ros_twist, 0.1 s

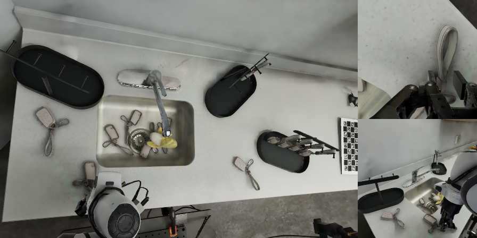R 329 198 175, 7 18 -98, -61 79 10, 31. Camera 441 204 1018, 15 -36 -92, -4 -93 36

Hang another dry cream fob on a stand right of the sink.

twist: {linear: {x: 0.000, y: 0.000, z: 0.000}, angular: {x: 0.00, y: 0.00, z: 0.00}}
gripper: {position: 0.031}
